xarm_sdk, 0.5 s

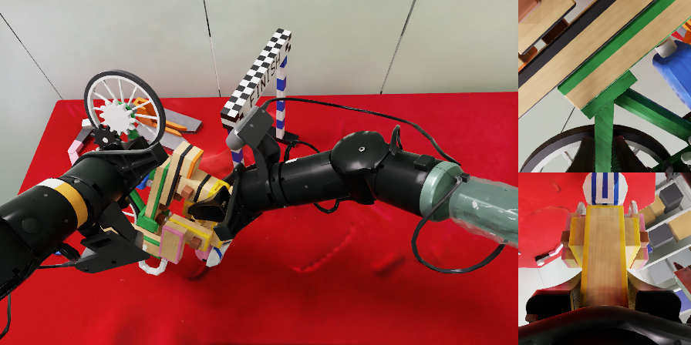R 246 87 237, 7 87 -49, -85 30 42, 31. L 287 167 313, 86 -20 -47, -4 89 -45, 9. Camera 13 -3 693, 52 3 -85, -1 -100 -4
right.set_servo_cartesian([246.0, 87.3, 237.2, 139.5, 49.5, -142.6])
right.set_gripper_position(264)
left.set_servo_cartesian([286.6, 167.3, 313.0, -136.0, 49.3, -141.5])
left.set_gripper_position(74)

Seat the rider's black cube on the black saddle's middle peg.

right.set_servo_cartesian([243.9, 88.9, 241.3, 137.8, 49.6, -143.7])
right.set_gripper_position(0)
left.set_servo_cartesian([286.5, 168.3, 310.2, -137.4, 49.8, -143.1])
left.set_gripper_position(0)
